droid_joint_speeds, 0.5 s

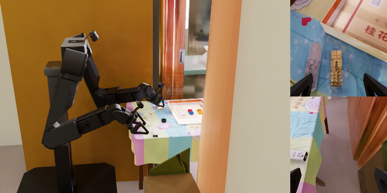R joints 18 11 -8 -128 -14 0 55, 332 -265 102, 83 1 -56, 1 -100 0, 99. L joints 19 -3 -28 89 -10 54 -74, 482 184 45, 58 33 -74, 48 -87 -2, 70. Camera 150 -1693 791, 12 93 -34, 99 -13 0

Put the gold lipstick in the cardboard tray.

[0.00, 0.00, 0.00, 0.00, 0.00, 0.00, 0.00, 0.01, -0.02, 0.01, 0.00, 0.00, -0.02, 0.02, 0.01, 0.28]
